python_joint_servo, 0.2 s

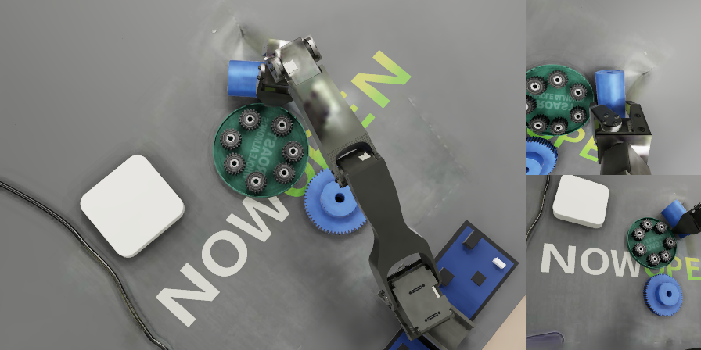R joints 21 56 -53 73 56, 207 -73 23, 24 -9 -97, 56 -80 21, 32. Camera 67 103 714, 12 -14 -98, -76 -65 0
arm.servo_j([0.360, 0.972, -0.934, 1.276, 0.982])
arm.gripper.move(0.032)

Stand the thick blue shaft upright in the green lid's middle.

arm.servo_j([0.348, 0.923, -0.936, 1.307, 0.975])
arm.gripper.move(0.023)
